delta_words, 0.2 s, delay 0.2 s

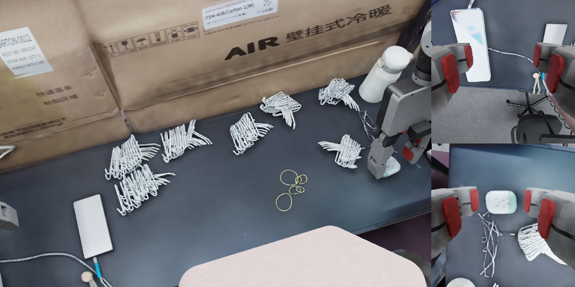R 427 853 320, 12 95 -30, -93 0 -36, 81. L -449 724 134, 0 100 -1, 95 0 32, 105. Camera 897, 0 92 40, 100 0 0

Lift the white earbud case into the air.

R down 3 tipaway 0 close 1 L tipaway 0 open 1
